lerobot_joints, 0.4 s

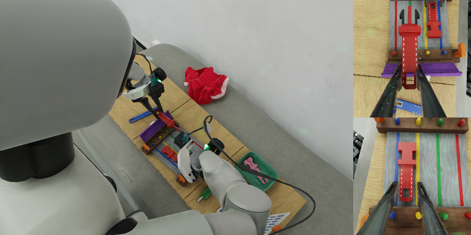R joints -67 -30 110 13 53 22 4, 251 -22 74, -1 69 -72, 100 1 0, 25. L joints -85 38 -127 19 -57 -35 -13, 295 109 122, 1 -66 -75, -100 -1 0, 18. Camera 22 -224 755, 40 38 -84, 69 -73 0
{"right_j1.pos": -67.4, "right_j2.pos": -30.3, "right_j3.pos": 109.9, "right_j4.pos": 13.3, "right_j5.pos": 53.4, "right_j6.pos": 22.4, "right_j7.pos": 3.6, "right_grip.pos": 60, "left_j1.pos": -85.0, "left_j2.pos": 38.5, "left_j3.pos": -127.2, "left_j4.pos": 19.0, "left_j5.pos": -57.0, "left_j6.pos": -35.3, "left_j7.pos": -12.7, "left_grip.pos": 41}

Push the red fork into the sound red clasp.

{"right_j1.pos": -64.8, "right_j2.pos": -27.4, "right_j3.pos": 110.6, "right_j4.pos": 18.5, "right_j5.pos": 51.8, "right_j6.pos": 22.8, "right_j7.pos": 0.9, "right_grip.pos": 69, "left_j1.pos": -85.0, "left_j2.pos": 38.5, "left_j3.pos": -127.2, "left_j4.pos": 19.0, "left_j5.pos": -57.0, "left_j6.pos": -35.3, "left_j7.pos": -12.7, "left_grip.pos": 0}
